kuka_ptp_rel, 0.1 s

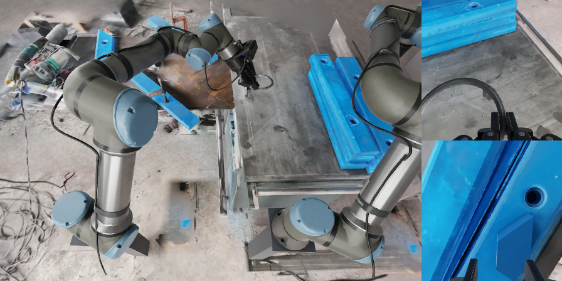R joints -113 -128 -53 -90 92 -54, 642 -784 236, 2 5 -100, 51 -86 -3, 51. L joints -117 -121 -73 -67 49 78, 512 -230 261, -21 -65 -73, -95 31 0, 11. Camera -188 -46 955, 52 -1 -85, 2 -100 2

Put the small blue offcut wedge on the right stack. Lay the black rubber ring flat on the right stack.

R: PTP_REL {A1 0.65, A2 2.62, A3 -3.50, A4 1.51, A5 2.68, A6 -0.88}
R: GRIP(34.2)
L: GRIP(0.0)
